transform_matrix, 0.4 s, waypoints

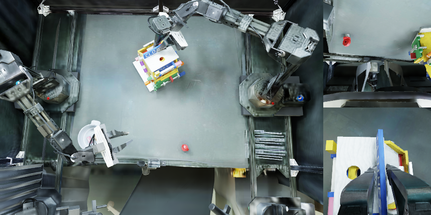R 124 9 240, -38 60 -70, 85 53 -1, 11. L -216 111 176, 34 -70 -62, 91 41 3, 22. Camera -267 -11 1064, 19 0 -98, 2 -100 1
right matrix: -0.365 0.848 -0.383 0.124 0.595 0.529 0.604 0.009 0.716 -0.007 -0.698 0.240; gripper: 0.011
left matrix: -0.235 0.910 0.340 -0.216 0.578 0.413 -0.704 0.111 -0.782 0.031 -0.623 0.176; gripper: 0.022

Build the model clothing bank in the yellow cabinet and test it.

right matrix: -0.360 0.849 -0.387 0.124 0.595 0.529 0.605 0.008 0.718 -0.012 -0.696 0.242; gripper: 0.010
left matrix: -0.229 0.913 0.338 -0.216 0.583 0.407 -0.704 0.111 -0.780 0.035 -0.625 0.175
